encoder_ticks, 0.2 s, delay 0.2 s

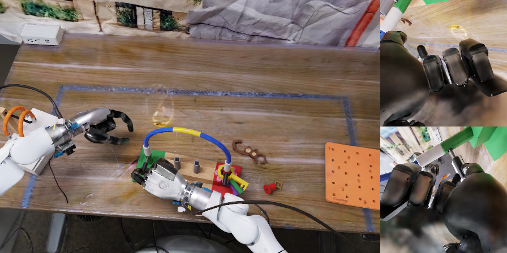R joints -56 -26 -37 -102 -112 14 -29, 430 140 94, 57 56 -60, -7 -69 -72, 10, tips 3 -151 240, 1 -170 240, 9 -146 145, 33 -145 138, 48 -147 128. L joints 45 66 31 -88 -16 -26 -20, 519 189 154, -14 -78 -61, 99 -13 -6, 26, tips -36 151 231, -36 185 230, -13 155 133, 7 158 128, 24 168 121. Camera -8 -32 1105, 51 4 -86, 8 -100 0
1416,1749,1624,892,778,2212,1722,10,3,-151,240,1,-170,240,9,-146,145,33,-145,138,48,-147,128,2559,2798,2405,1050,1869,1758,1816,26,-36,151,231,-36,185,230,-13,155,133,7,158,128,24,168,121

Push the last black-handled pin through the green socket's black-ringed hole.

1422,1751,1625,902,781,2214,1718,0,3,-151,240,1,-170,240,9,-146,145,33,-145,138,48,-147,128,2559,2798,2405,1050,1869,1758,1816,29,-36,152,231,-35,185,230,-13,155,133,7,158,128,24,168,121
